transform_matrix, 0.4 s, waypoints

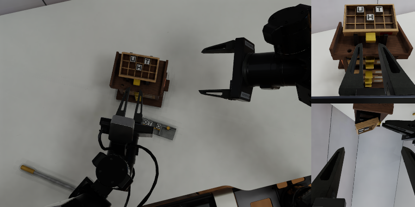R 319 -121 223, 33 72 -61, -94 33 -12, 76. L 327 26 144, 91 -40 -7, -41 -91 0, 23. Camera 160 20 839, 19 -5 -98, -24 -97 0
right matrix: -0.113 -0.936 0.334 0.319 -0.611 0.330 0.719 -0.121 -0.783 -0.122 -0.609 0.223; gripper: 0.076
left matrix: 0.061 -0.405 0.912 0.327 -0.032 -0.914 -0.404 0.026 0.998 -0.005 -0.068 0.144; gripper: 0.023

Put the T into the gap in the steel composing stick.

right matrix: -0.117 -0.937 0.330 0.319 -0.611 0.330 0.720 -0.122 -0.783 -0.118 -0.610 0.222; gripper: 0.075
left matrix: 0.187 -0.384 0.904 0.315 -0.070 -0.923 -0.377 0.019 0.980 0.007 -0.200 0.164; gripper: 0.019
